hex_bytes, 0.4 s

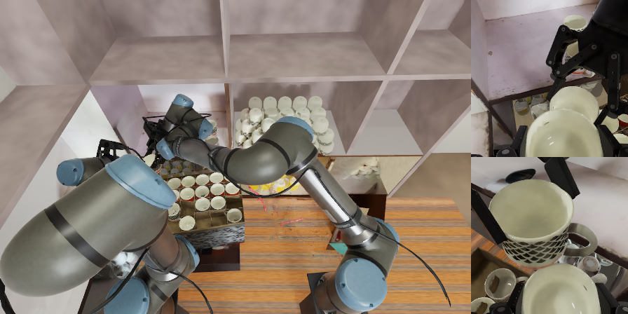R -394 823 648, -58 71 -40, -56 1 83, 68. L -427 768 604, 19 70 68, 96 0 -27, 67. Camera 942, -2 78 63, 100 3 0

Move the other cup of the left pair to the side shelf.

79E82D7A3800800800A917A67CE7A28068077FBA79
